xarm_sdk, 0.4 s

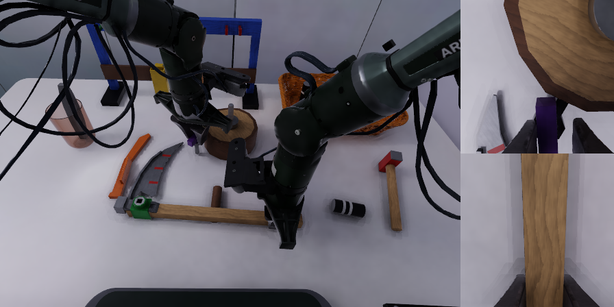R 191 -112 21, -2 1 -100, 100 -6 -3, 20. L 354 40 66, 9 -5 -99, -50 -86 0, 23. Camera -19 -18 439, 65 -3 -76, 0 -100 3
right.set_servo_cartesian([191.5, -112.2, 20.9, -178.6, -0.4, 86.5])
right.set_gripper_position(169)
left.set_servo_cartesian([354.3, 39.6, 65.6, -180.0, -5.8, -30.2])
left.set_gripper_position(194)

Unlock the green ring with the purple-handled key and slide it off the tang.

right.set_servo_cartesian([191.5, -112.0, 21.2, -178.6, -0.4, 86.5])
right.set_gripper_position(0)
left.set_servo_cartesian([356.4, 41.9, 64.5, -179.8, -6.1, -29.8])
left.set_gripper_position(198)
